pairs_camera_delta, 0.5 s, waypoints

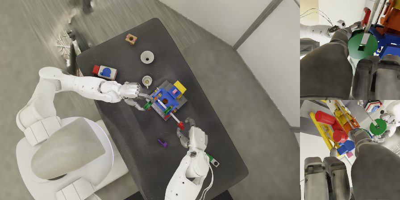R 161 128 1024, -37 -28 89, -73 68 -9, 40, tips -51 -73 197, -48 -121 197, -23 -77 97, -4 -81 91, 15 -88 82. L -10 26 1068, 78 59 19, 60 -64 -48, 55, tips -50 67 200, -49 135 199, -21 75 100, -1 76 94, 18 83 84. Camera 1322, 0 -16 -99

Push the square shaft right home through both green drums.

R: position x=-3 y=-2 z=+9 rotation rx=-0.1 ry=+0.1 rz=+0.2 grip=-1 index index_x=+0 index_y=+0 index_z=+0 | L: position x=+2 y=-1 z=-2 rotation rx=+0.0 ry=-0.1 rz=+0.1 grip=-42 thumb thumb_x=+0 thumb_y=+0 thumb_z=+0
